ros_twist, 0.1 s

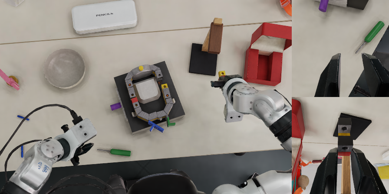R 316 -222 122, 55 -3 -84, 2 100 -2, 15. L 198 164 115, 23 -44 -87, -89 -46 0, 27. Camera 93 22 938, 24 -3 -97, -12 -99 0

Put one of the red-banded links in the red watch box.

right_twist: {linear: {x: 0.042, y: -0.220, z: -0.042}, angular: {x: -0.02, y: -0.17, z: -0.38}}
right_gripper: {position: 0.000}
left_twist: {linear: {x: 0.000, y: 0.000, z: 0.000}, angular: {x: 0.00, y: 0.00, z: 0.00}}
left_gripper: {position: 0.028}
